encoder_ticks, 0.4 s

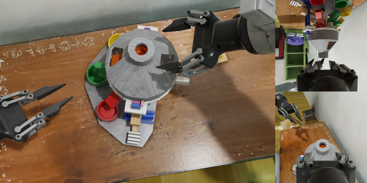R joints 53 45 -98 93 79 -17 -42, 525 -42 282, 12 69 -71, 99 -16 0, 71. L joints 28 -4 35 -113 109 17 -29, 445 145 265, 50 -85 -14, 86 51 0, 27. Camera 308 -7 864, 23 2 -97, 0 -100 -2
2650,2563,934,3102,2945,1859,1571,71,2361,2007,2449,763,3290,2242,1718,27

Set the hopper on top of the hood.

2633,2527,938,3086,2840,1885,1550,88,2361,2007,2449,763,3290,2242,1718,28
